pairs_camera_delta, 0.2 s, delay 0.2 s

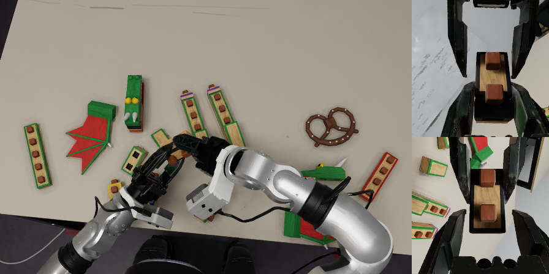R -37 17 725, -68 -23 69, -56 -45 -70, 46. L -57 29 738, 66 -75 -5, 57 46 68, 31. Camera 919, 0 -30 -95

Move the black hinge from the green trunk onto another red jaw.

R: position x=-3 y=-5 z=+8 rotation rx=+0.1 ry=+0.4 rz=+0.7 grip=-1 | L: position x=+0 y=+0 z=+0 rotation rx=-0.1 ry=-0.1 rz=-0.1 grip=-31
